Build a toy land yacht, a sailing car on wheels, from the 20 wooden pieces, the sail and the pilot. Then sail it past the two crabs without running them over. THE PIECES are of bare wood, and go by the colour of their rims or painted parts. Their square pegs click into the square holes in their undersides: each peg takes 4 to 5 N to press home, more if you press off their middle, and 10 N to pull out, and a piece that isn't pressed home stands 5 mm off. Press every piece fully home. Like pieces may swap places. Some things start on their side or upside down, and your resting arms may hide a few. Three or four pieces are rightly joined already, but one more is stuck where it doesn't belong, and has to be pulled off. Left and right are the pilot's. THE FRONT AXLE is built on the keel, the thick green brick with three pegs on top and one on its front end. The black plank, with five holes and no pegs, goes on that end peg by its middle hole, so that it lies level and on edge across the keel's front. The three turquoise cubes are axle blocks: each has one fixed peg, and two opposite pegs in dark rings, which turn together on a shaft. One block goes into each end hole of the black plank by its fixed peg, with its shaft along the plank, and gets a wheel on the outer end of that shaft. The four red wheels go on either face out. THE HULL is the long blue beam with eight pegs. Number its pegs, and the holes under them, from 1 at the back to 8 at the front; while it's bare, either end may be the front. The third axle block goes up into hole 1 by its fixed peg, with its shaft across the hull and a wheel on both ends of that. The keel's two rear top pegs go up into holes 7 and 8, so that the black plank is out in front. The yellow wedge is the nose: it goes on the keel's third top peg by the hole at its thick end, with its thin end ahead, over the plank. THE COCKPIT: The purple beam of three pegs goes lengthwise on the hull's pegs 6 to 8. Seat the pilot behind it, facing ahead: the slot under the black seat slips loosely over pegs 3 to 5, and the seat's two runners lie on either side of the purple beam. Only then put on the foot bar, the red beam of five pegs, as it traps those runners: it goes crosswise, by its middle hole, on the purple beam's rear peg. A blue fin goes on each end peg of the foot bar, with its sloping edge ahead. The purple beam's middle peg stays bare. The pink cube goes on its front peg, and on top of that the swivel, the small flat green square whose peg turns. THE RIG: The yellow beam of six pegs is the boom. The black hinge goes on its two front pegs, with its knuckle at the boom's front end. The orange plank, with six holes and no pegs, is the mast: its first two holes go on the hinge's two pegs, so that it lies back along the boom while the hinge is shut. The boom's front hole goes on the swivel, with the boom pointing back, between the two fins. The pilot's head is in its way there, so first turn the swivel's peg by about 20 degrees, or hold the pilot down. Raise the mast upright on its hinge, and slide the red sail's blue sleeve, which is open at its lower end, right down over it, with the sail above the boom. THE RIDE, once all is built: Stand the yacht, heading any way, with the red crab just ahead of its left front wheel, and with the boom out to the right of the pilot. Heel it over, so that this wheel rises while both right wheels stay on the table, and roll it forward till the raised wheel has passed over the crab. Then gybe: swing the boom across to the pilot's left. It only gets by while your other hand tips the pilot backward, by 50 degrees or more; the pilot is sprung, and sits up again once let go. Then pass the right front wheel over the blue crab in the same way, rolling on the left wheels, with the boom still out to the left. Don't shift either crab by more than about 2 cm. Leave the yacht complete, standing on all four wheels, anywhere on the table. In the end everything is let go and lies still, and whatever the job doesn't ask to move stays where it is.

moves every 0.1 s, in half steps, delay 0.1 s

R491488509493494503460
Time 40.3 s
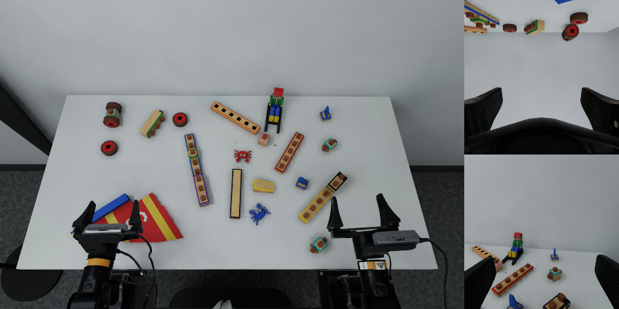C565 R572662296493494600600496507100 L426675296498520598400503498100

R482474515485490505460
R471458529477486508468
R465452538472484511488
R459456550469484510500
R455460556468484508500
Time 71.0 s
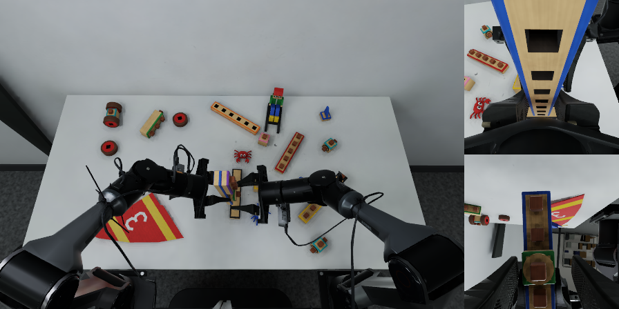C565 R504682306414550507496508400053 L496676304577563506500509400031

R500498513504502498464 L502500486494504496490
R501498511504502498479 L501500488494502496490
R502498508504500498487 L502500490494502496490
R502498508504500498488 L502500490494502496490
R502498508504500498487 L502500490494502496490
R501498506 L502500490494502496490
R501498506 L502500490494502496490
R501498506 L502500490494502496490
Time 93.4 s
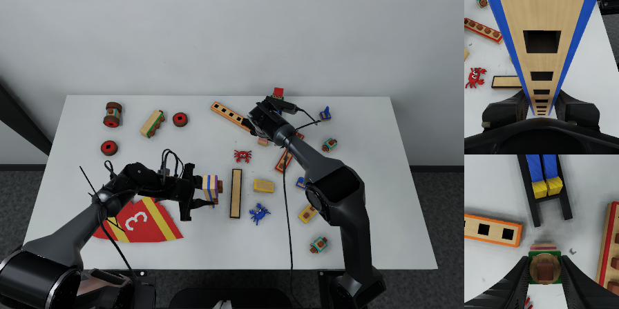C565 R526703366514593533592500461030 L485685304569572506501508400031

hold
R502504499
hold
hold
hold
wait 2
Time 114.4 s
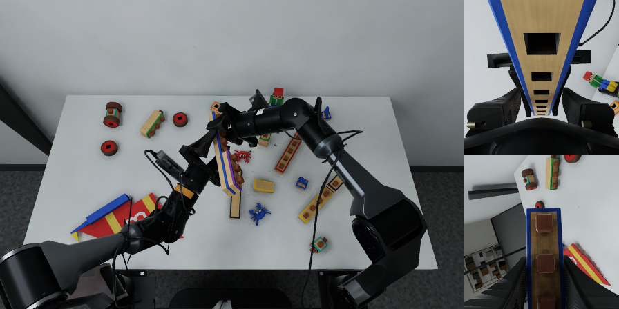C565 R490654341421557520553581475031 L493653328547495588553581477052

R502492499
R500492500
R500492500
R502492499
R503492501
R503492501
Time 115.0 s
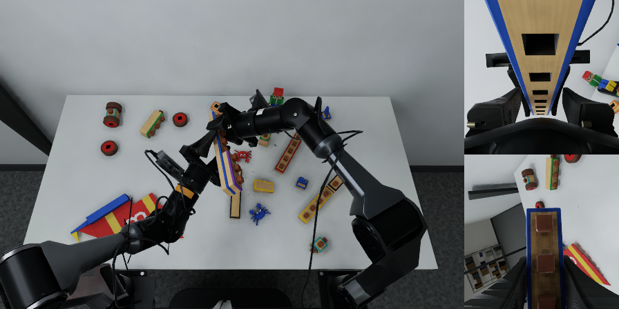C565 R490654341421557520553581475031 L493653328547496588553581476052

R500492500
R500490500
R500490500
R502492499
R502492499
R503492501
R500492500
R500492500
R500492500
R503492501
R503492501
R502492499
R500492500
R500492500
R502492499
R502492499
R502492499
R500492500
R500492500 L484500474
R502492499 L470502450
R502492499 L469506452
R502492499 L455504474503490512500
R499492498 L443496491510484522500
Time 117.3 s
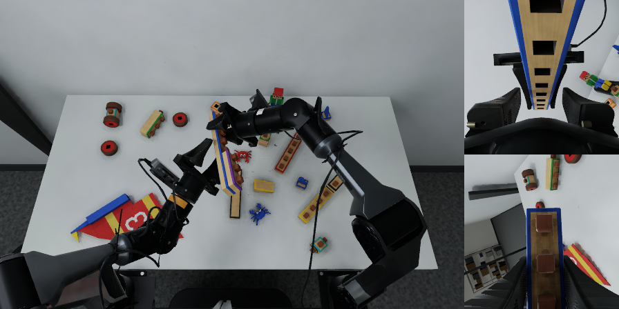C565 R490654341421557520552581475031 L490652322547496588553581475052

R499492498 L440494512513480534500
R501492497 L445498529512478541500
R502492499 L453504541510480546521
R502492499 L457502546508480547521
R502492499 L460502547506484548510
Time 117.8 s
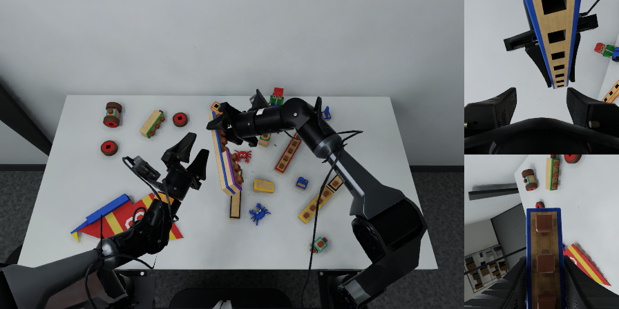C565 R490654341421557520552581475031 L480650325537498593535593489068

R502492499 L460504547505486548500
R499492498 L462510546502488548500
R499492498 L463510545503490549500
R499494498 L466514546501492550500
R500496500 L466520546499492551500
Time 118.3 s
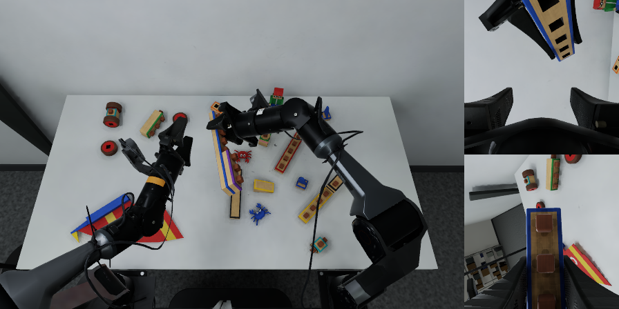C565 R490653341421557520552581475031 L472650335528505596505600494072

R502496499 L465528549495494553500
R502496499 L464532547494496553500
R499496498 L462536548491498552500
R499496498 L460538547489498553500
R499496498 L455542547487500552500
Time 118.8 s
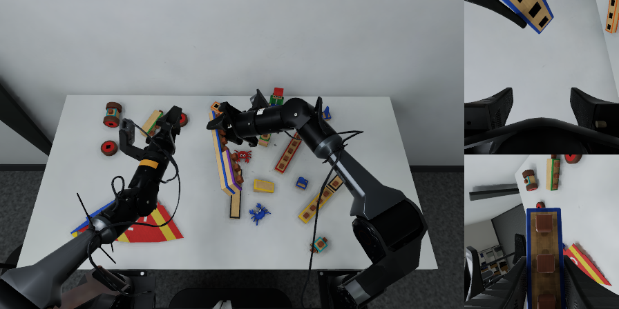C565 R490653341421557521552582475031 L464653344521515597472596491072

L453544546487500552500
L450546545484502551500
L447548544483502550500
L443550544480504549500
L440552543480504547500
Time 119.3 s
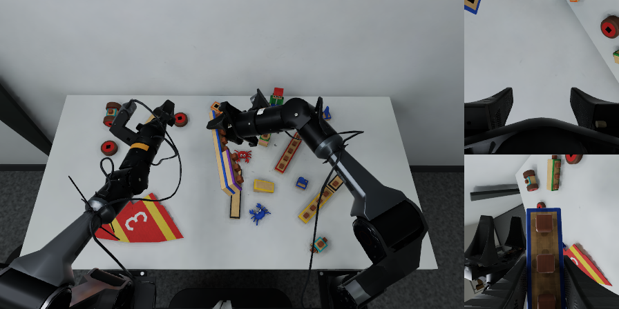C565 R490653341420557521552582475031 L453660352514530594442580484072

L434556539478506548500
L432558538475506547500
L428560535474508545500
L425560534473508543500
L446546520478506530500
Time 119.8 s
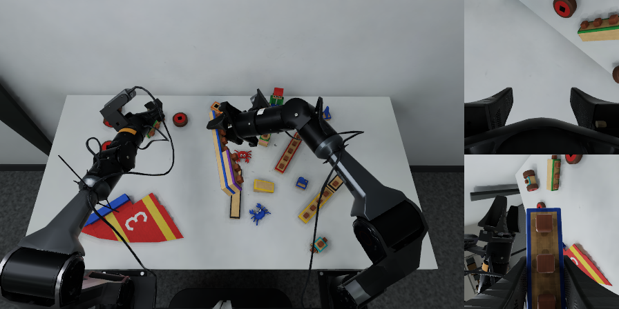C565 R490653341421557521552582475031 L440668360507546588420555477072

L443548519479506527500
L437550520478508528500
L442546518480506524500
L439550515478508523500
L434554515475508522500
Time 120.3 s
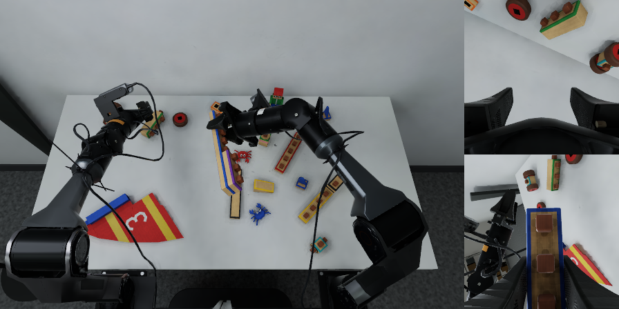C565 R490653341421557521552582475031 L429675365502558581409535477072

L438550513477508522500
L435554512476508520500
L431556512474510521500
L432554509476510520500
L429558508475514518500
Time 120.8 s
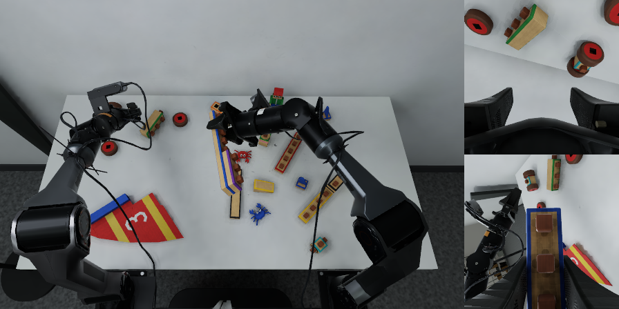C565 R490653341420557521552582475031 L417683368498570572404519480072

L426562507473514517500
L428562506474514514500
L434562506475514512500
L441560505478514510500
L447556504482512508500
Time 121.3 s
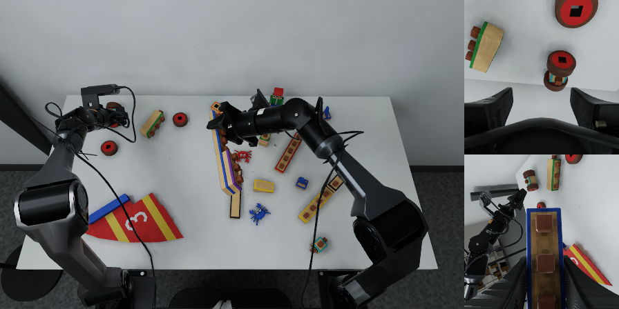C565 R490653341420557521552582475031 L404692371497580560401505489072

L454548501483510506500
L471534498488504503500
L480532500492502502500
L484532503
L485534505
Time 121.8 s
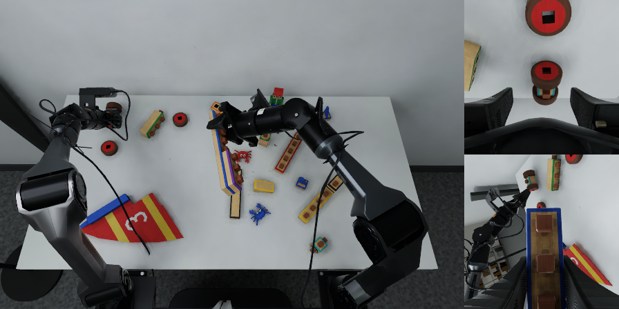C565 R490653341420557521552582475031 L398698373498584555400501495072

L485532505
L485526505497498499500
L484524507
L484522507
L485522507497496499500
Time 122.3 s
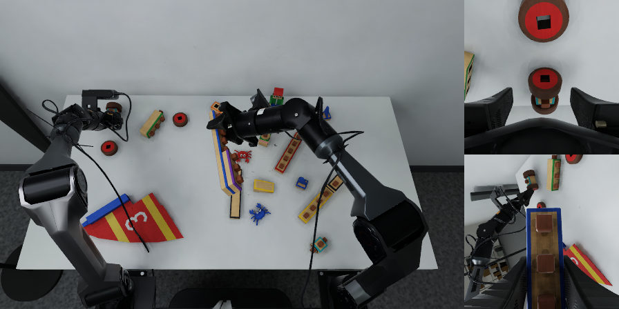C565 R490653341420557521552582475031 L398703374499585553400500498072

L486516504
L486512502
L488510499
L488510497
L489512496
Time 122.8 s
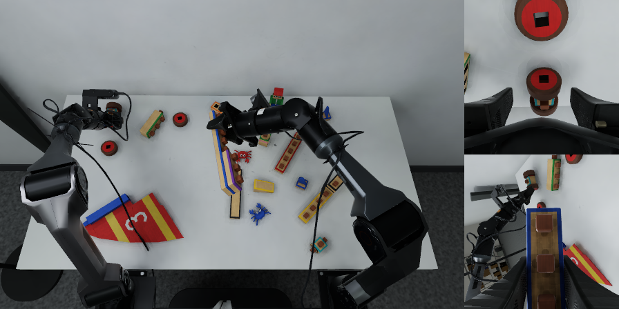C565 R490653341420557521552582475031 L397703375499585553400500498072

L489512496
L489512496
L489512496
L489512496
L489512496
L489510496
L492506497
L497502499
hold
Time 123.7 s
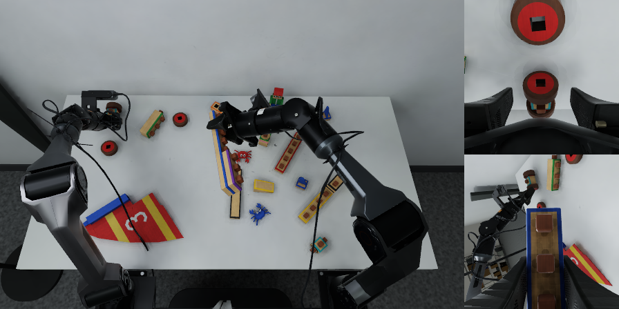C565 R490653341420557521552582475031 L396705374499586552400501496072

hold
L501514506502498499500
L501524511503496501500
L501522511
L502522514
L504520514
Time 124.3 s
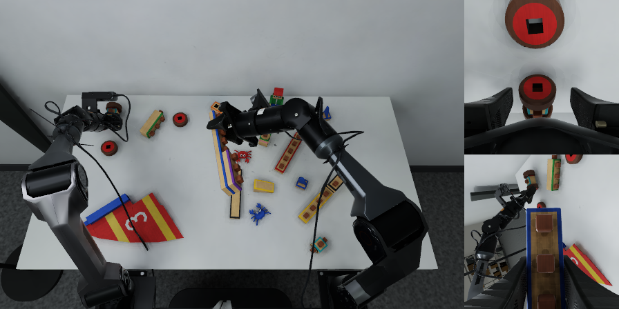C565 R490653341420557521552582475031 L395708375497585552400500494073

L505520515
L505516515
L503512516
L505512515
L505510515
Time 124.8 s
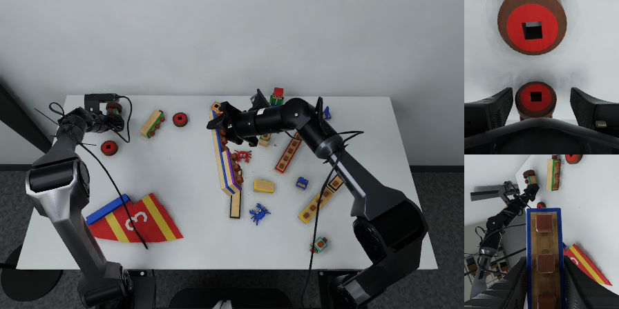C565 R490653341420557521552582475031 L394712377497586551400500494073

L507508515
L508504512
L507500510
L506498508
L506496508
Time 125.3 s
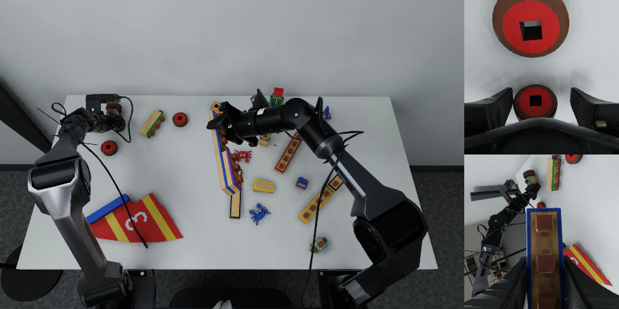C565 R490653341420557521552582475031 L394714378497586551400500494073

L508496507
L507496506
L507496506502500499464
L507498506502500499464
L507498506502500499479
L507498506502500499486
L507498506502500499486
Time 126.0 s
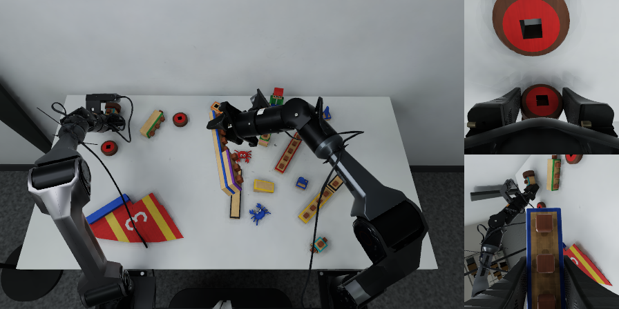C565 R490653341420557521552582475031 L394714378497586552400500494052

L507498506502500499486
L507498506
L507498506
L506498504
L504498505
L502498504
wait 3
L513466500503504501490
L527434501503510501490
L554434493501520502490
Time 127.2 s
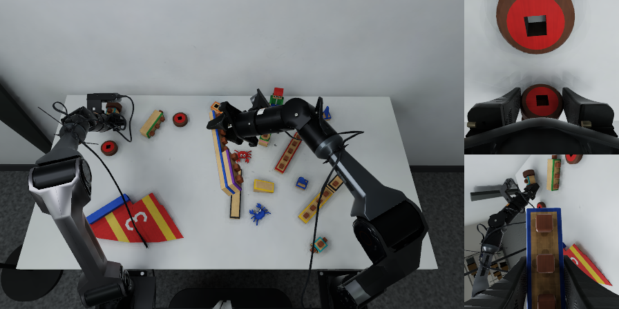C565 R490653341420557521552582475031 L396713379497585552400500495052

L575446486499528503490
L585466479500532504490
L591482469497534503490
L590486466497534503490
L587482465499534503490
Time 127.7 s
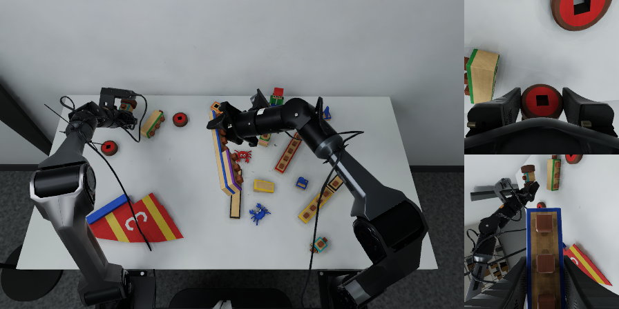C565 R490653341420557521552582475031 L410704377506585552401499513052

L586478463501534502490
L586478461502536504490
L583478460502534504490
L581480456502534504490
L580480453503534501490
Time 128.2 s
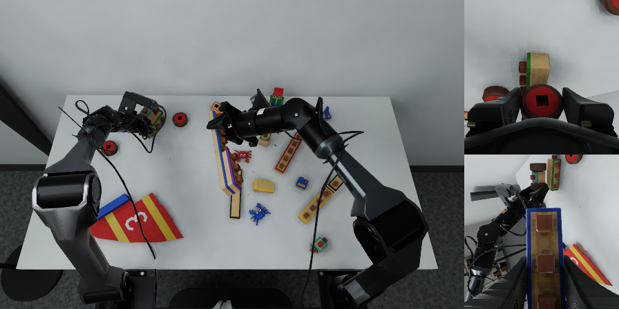C565 R490653341420557521552582475031 L427701371516585551407496536052

L577480452503534501490
L576482450503536503490
L576484445503536503490
L574488444503534501490
L571490439503534501490
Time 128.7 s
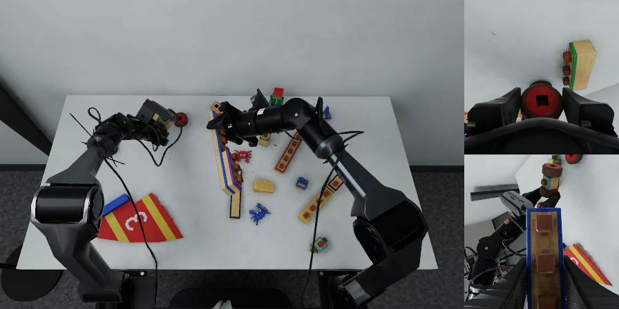C565 R490653341420557521552582475031 L442698363526584548418493557052

L570492437501534502490
L568494436501534502490
L563500432501534502490
L561504426501534502490
L560506424498534501490
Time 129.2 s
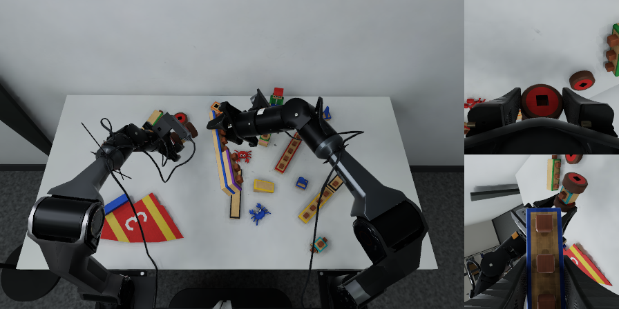C565 R490653341420557521552582475031 L456697352536583542433491574052

L556512424498534501490
L552516421498534501490
L550520416496534502490
L534512439496524502490
L528518441496522500490
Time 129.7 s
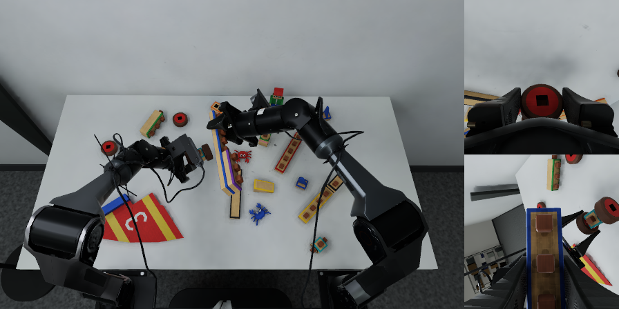C565 R490653341420557521552582475031 L467700339543584532452491587052

L525524440496522500490
L527530435496524500490
L519518454497516499490
L509522472498508501490
L503526483
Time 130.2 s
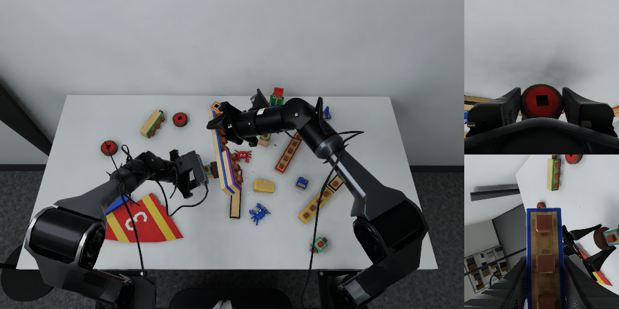C565 R490653341420557521552582475031 L472705329547585524463494593052

L501532484498504501490
L501534484
L500530485
L500526487
L499524487
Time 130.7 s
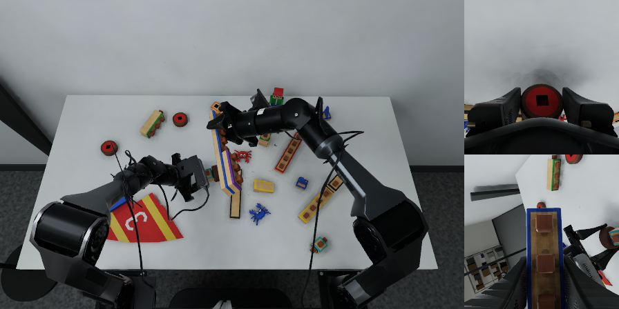C565 R490653341420557521552582475031 L472709329547585525465493593052

L499524487
L498524486
L500520485
L498516486
L499512487
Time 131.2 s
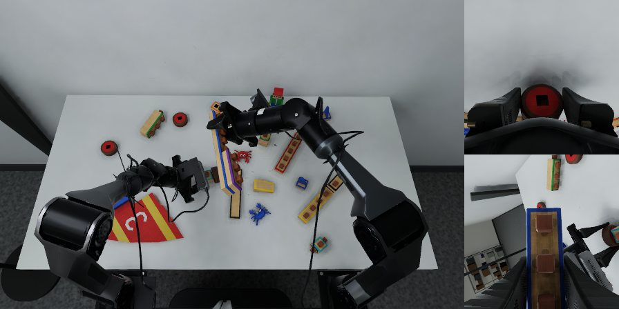C565 R490653341420557521552582475031 L472713329547585525464492593052

L499512487
L499510487
L498508486
L498508486
L499508487
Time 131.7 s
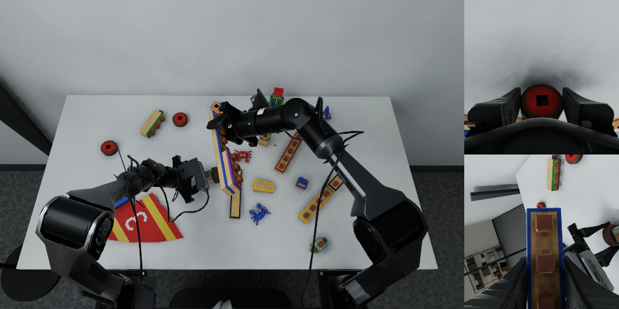C565 R490653341420557521552582475031 L472713329547585525464492593051

L499506487
L499506487
L499508487
L499508487
L499506487
L499506487
L499506487
L499508487
L499506487
L499506487
L499506487
L499506487
L499506487
L499506487
L499506489
L499506489
L499506489
L499506489
L499506489
L499506489
L499506489
L500504491
L498504492
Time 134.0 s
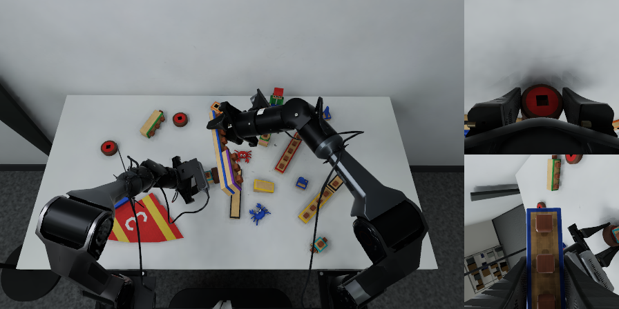C565 R490653341420557521552582475031 L472713328547585525464492593051

L500502496
L501500497500500500490
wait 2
L501500497500502500522
L501500497500502500522
L500500500500500500515
L504494509
L505492511
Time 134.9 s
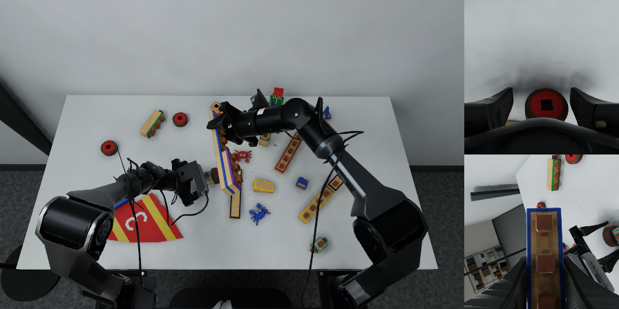C565 R490653341420557521552582475031 L471714326546585524464493593072

L505492511
L503492512
L503492512
L503492512
L503492512
L503492512
L503492512
L502492510
L503494507
L502496505
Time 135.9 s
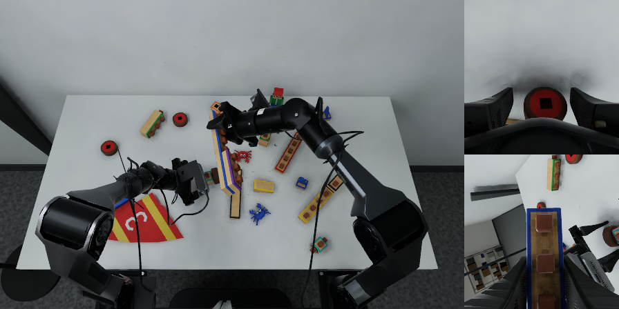C565 R490653341420557521552582475031 L472714327546585524464493593072

L502496505
L502496505
L502496505
L502496505
L502496505
L502498504
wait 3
R498512481502496490490 L489478496
R494524463505492478490 L480456489
R492532449508490470490 L460440494502496499500
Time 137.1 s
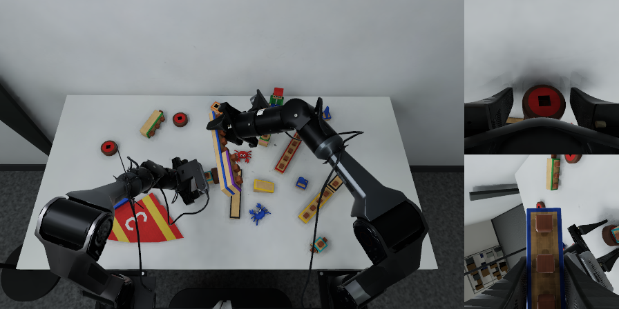C565 R489653339421558520554581475031 L472712327547585525464493593072

R493536446510490465490 L445434501503490501500
R497532455510492469490 L444446503501488502500
R500534462511494471490 L439456517503482503500
R504538465513494470490 L432464529506476504500
R504536470513494470490 L431470536506474504500
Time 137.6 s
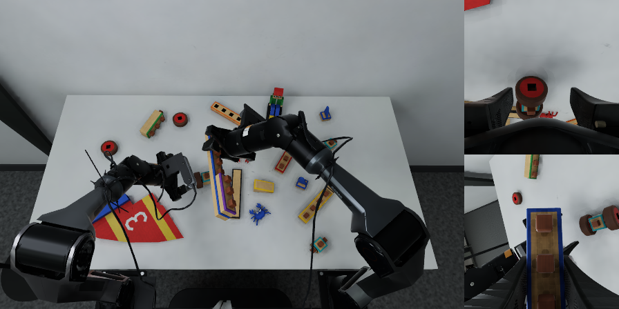C565 R487659329434572519571569484031 L462702328544585529458491590072

R503538472513494470490 L427470538506472504500
R505540473515494469490 L423468538508472503500
R507538477514494472490 L426470531508472503500
R507544477516494468490 L423470529508472503500
R508550479519492465490 L420468528507470506500
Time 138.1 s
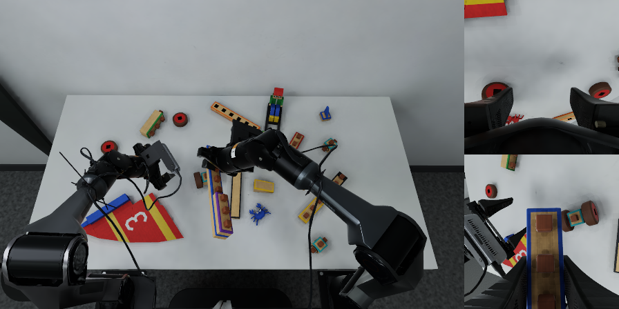C565 R486667321448583522583555493031 L447697335535585540442486580072

R506540484516494473490 L437472522506478504500
R505548487520492471490 L440474518506480504500
R504558485520492467490 L439474515506478504500
R501570484525488462490 L454478510505484502500
R501576484526486460490 L472484506503490503500
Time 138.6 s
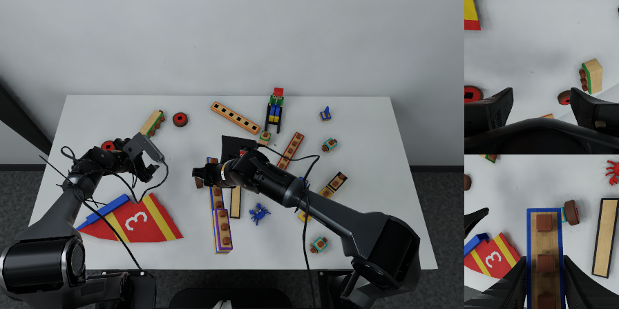C565 R487675316464588530593537503031 L435693338527584547431482570072

R500580487527484459490 L488490503
R500578487528482461490 L492492502
R499572487526484466490 L494490501
R498564490522484472490 L495490502
R498552495519488478490 L495490502
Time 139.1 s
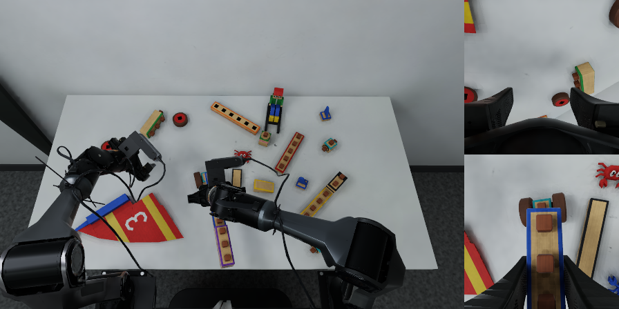C565 R486689310482589542598512517031 L434692338525584548430481569072

R498546501513490485490 L495492502
R499540503508494490490 L495492502
R502534504505494491490 L495492502
R501532502503496492490 L495492502
R501530502504496494490 L495492502
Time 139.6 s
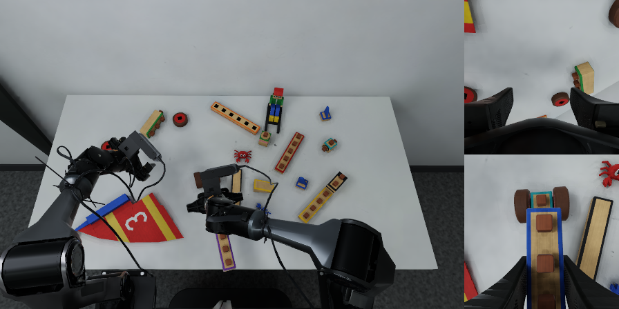C565 R485696309486588546598505522031 L433692339525584548430481569072

R501530502504496494490 L495492502
R503530501506494493490 L496492500
R503526503503494492490 L496494500
R503520503503496492490
R502516504504496494490
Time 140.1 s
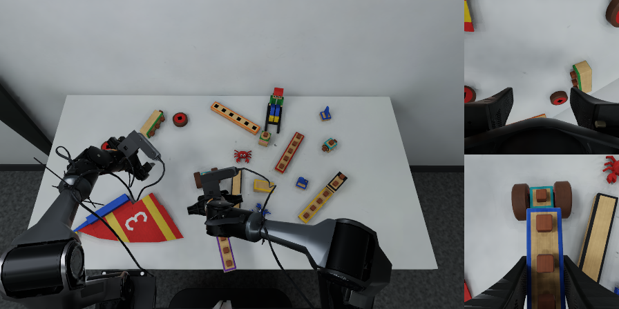C565 R485699309486587547597504522031 L433691339524584549430480568072

R502512504502496495490
R502512504502496495490
R503512503502496495490
R503512503502498495490
R503512503502498495490
R503512503502496495490
R503512503504496494490
R503512503504496494490
R503512503501498493490
R503512503501498493490
